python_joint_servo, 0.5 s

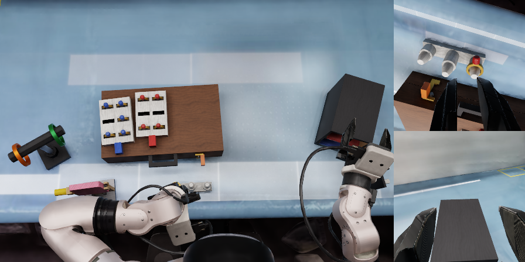R joints 3 -41 -26 -40 58 38 -35, 302 -314 215, 93 -37 -9, -37 -93 1, 60. L joints -56 59 -69 -52 41 19 -87, 190 74 81, 28 -9 -95, -29 94 -17, 19. Camera 98 33 940, 27 0 -96, 0 -100 0
right.servo_j([0.061, -0.715, -0.455, -0.697, 1.019, 0.665, -0.607])
right.gripper.move(0.060)
left.servo_j([-0.974, 1.036, -1.200, -0.914, 0.722, 0.327, -1.511])
left.gripper.move(0.019)

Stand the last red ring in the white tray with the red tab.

left.servo_j([-1.119, 0.934, -1.458, -0.874, 0.805, 0.406, -1.572])
left.gripper.move(0.020)
